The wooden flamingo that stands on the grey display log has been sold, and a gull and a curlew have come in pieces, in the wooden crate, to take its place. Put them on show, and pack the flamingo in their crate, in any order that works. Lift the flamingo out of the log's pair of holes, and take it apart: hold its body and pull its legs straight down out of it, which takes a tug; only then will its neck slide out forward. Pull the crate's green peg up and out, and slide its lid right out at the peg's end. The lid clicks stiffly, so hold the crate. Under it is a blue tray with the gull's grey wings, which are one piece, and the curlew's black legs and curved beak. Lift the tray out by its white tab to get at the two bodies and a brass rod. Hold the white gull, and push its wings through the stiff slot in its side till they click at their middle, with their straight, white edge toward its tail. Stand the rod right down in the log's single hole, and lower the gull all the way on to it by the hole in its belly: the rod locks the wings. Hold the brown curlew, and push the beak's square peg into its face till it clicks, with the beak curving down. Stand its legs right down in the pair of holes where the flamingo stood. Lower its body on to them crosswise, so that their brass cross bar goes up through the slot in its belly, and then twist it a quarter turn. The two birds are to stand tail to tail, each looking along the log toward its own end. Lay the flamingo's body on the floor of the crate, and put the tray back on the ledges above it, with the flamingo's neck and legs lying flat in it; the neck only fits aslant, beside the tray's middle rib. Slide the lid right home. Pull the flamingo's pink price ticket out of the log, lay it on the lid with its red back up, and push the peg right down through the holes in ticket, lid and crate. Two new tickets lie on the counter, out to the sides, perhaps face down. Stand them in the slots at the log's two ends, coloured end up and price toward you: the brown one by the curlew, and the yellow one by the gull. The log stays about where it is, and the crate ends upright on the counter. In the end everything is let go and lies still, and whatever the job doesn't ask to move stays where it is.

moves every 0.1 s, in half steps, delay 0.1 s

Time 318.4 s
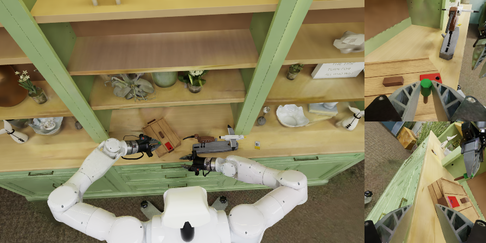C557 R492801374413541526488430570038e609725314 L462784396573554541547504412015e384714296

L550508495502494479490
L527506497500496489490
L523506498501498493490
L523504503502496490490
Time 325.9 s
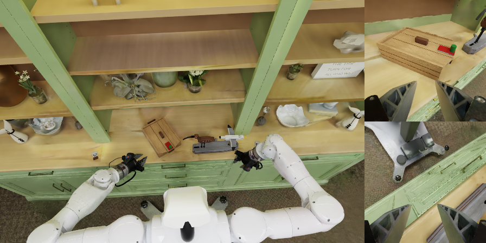C557 R575796367466594508417467545044e621710286 L437792379548554569585491448028e379713262

R547494516504494489500 L454502505496484502500
R563494518504490485500 L440504507495478504500
R573494522506490480500 L428506506494476505500
R544494515505494487500 L456500504496486502500
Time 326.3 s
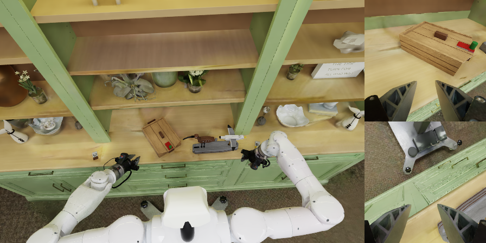C557 R587795370477597509411475538044e621710287 L426794379537559572591491460028e379712259

R539498519504494489500 L450502507497484503500
R553500531504492485500 L433506506495476504500
R558500537503494483500 L424508506494474505500
R549504546504494485500 L425508505494474505500e500488500
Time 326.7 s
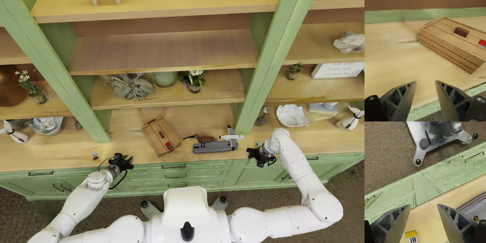C557 R597795374487599510407484533044e621710289 L415796380525563574596492473028e380712257

R544508553505494487500 L424506508494474505500e499488503
R541512552504494489500e490516537 L427510504493476503500
R534516557504496489500e487510543 L428510506493476503500
R527522560503496492500 L425510505494474505500
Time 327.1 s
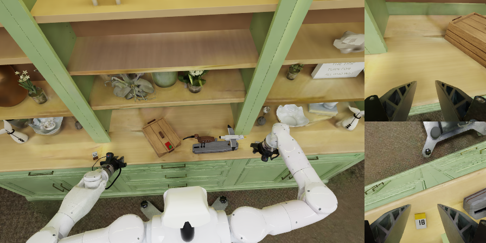C557 R607797385497599514405493529044e619711296 L400799380510567573599494492028e380711257

R523520562503496492500 L429506508495476504500
R526514552503498492500 L429506508494476505500
R520512544501498493500 L426506507494474505500
R517512538499498494500e478490543 L430506510495476504500
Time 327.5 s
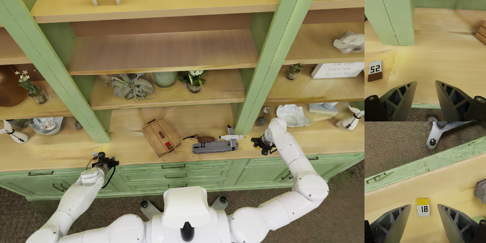C557 R612801396501599516404497527044e615709306 L385802381495572570599497510028e379711259

R514508531 L429508508493476503500
R512506521501500497500 L433506506493478503500
R508504514 L442502508495480504500
R504504509501500497500 L461500506497486503500
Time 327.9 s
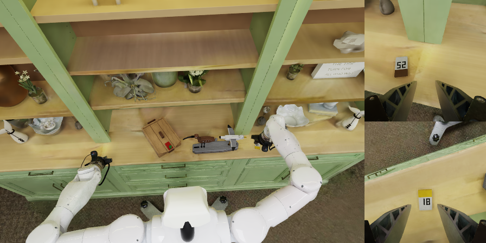C557 R614802402504599516403500526044e612708312 L371804381482575564596501527028e379712263

R502504504 L471500509499490503500
L470500507498490501500
L472500506498490501500
L476498506499492503500
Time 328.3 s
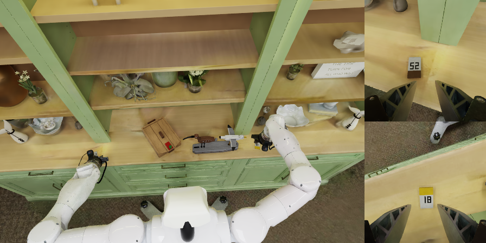C557 R615802403505598517403500526044e611707313 L364805381475576560594503535028e379713266

Re496484506 L483498506
Re494480507 L486496504500496500500
R503496501 L488498503500494500500
L487496506
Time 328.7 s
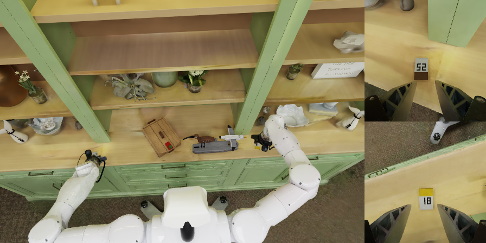C557 R614803402505598517403501526044e611706313 L361806381473577558592504538028e379713267

L487496506500496500500
L486498504500496500500
L494496505
L495496504
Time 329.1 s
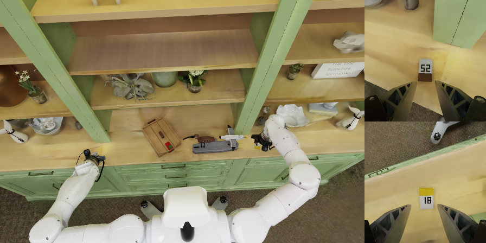C557 R615803403505598517403501526044e611705313 L359806382471577557591505540028e379713268

L497496503
L500496504
L500496504
L500496504
L499496503
L502496504
L500496504
L500496504
L499496503
L501496502
L501496502
L499494503
L499494503
L499496503
L499496503
L499496503
L499496503
L499496503
L499496503
L499496503
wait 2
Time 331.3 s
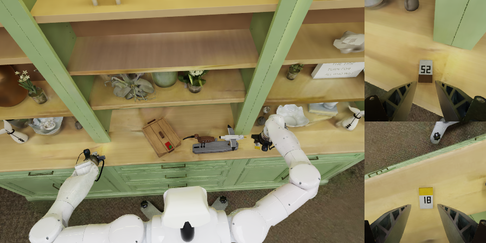C557 R614803403505598517403501526044e611705313 L359806382471577557591505540028e379713268

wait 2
R500506500500498500494
R499510503500498500494
R501514502
R502514504500498500500
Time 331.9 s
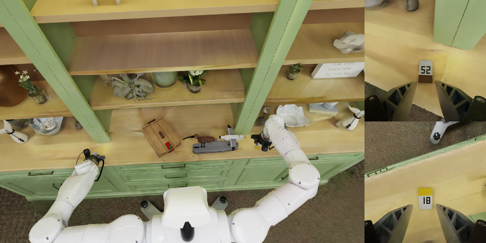C557 R614804403505598517403500525039e610706314 L359806382471577557591505540028e379713268

R503514503
R503514503e491490513
R502514504500498500500e489488514
R505510502
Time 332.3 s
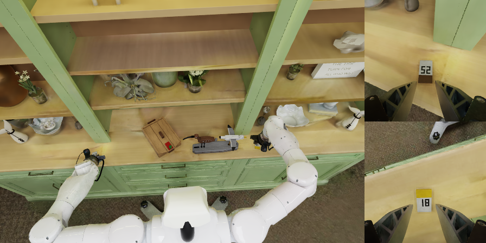C557 R614806404503598517403499524039e609705316 L359806382471577557591505540028e379713268

R506512504
R502514504
R503514501499498498500
R504514500
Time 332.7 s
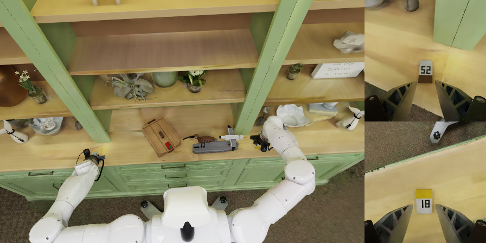C557 R614809405504598517403500523039e608705318 L359806382471577557591505540028e379713268

R503514501e489492514
R503514501e489488514
R507512501
R505512502
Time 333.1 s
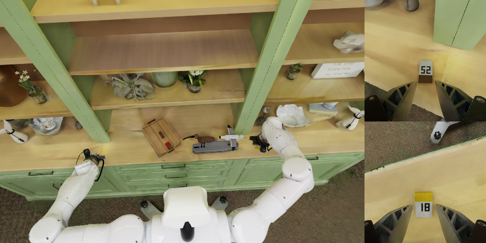C557 R614811405504599517403500522039e607704319 L359806382471577557591505540028e379713268

R503514501
R503514501
R505516502
R504514500e489494514
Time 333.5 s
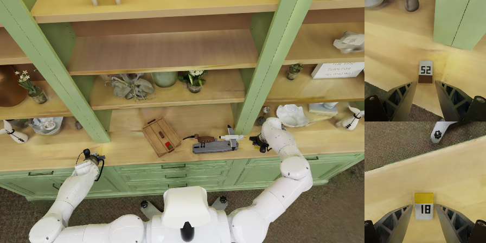C557 R614813406504599517403500522039e606705321 L359806382471577557591505540028e379713268

R502512499e488490512
R506506499
R504506500
R503506501
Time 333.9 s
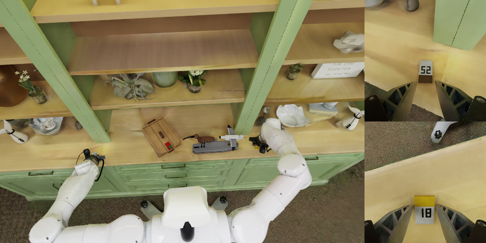C557 R614815406504599517403500522039e604704322 L359806382471577557591505540028e379713268

R502508499
R502508499
R502508499e491492509
R502506499e490490511
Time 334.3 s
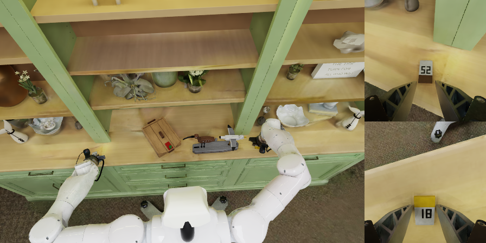C557 R614816406504598517403500523038e604704323 L359806382471577557591505540028e379713268

R500500500500500500500
R500500500
R497508499
R500506500
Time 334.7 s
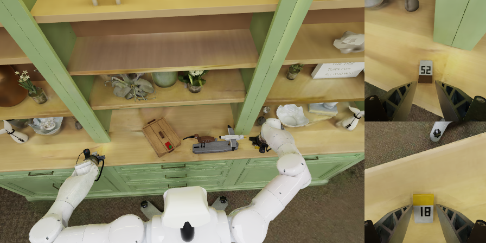C557 R614816406504598517403499523038e603704323 L359806382471577557591505540028e379713268

R501500502500500500461
R498500501500500500461
R498500501500500500471
R498500501501500502471
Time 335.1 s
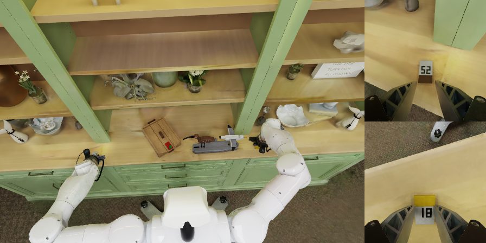C557 R614816406504598517403500523029e603704323 L359806382471577557591505540028e379713268

R498500501501500502471
R500494500
R502488499
R500478500
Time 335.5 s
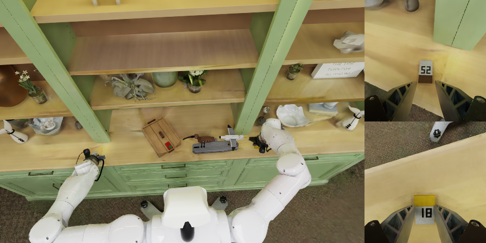C557 R614815406503598517403499523029e603703323 L359806382471577557591505540028e379713268

R498472501e497476499
R498468501e497472499
R503466501
R502478499
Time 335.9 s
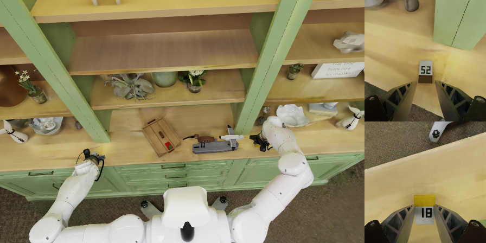C557 R614810406503598517403499523029e603700322 L359806382471577557591505540028e379713268

R500492500
hold
R501502497
R501502497
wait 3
R498496495501506506490
R494490492503512512490
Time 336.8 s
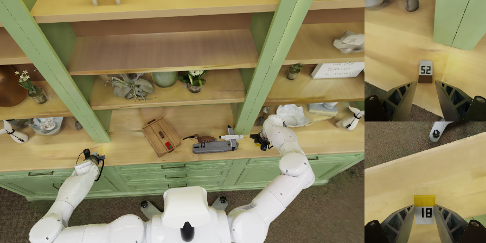C557 R614808406502598518403498524029e604699321 L359806382471577557591505540028e379713268

R492480493506518517490
R486476493507522521490
R484472494508524523490
R481470493508526527490e523490463
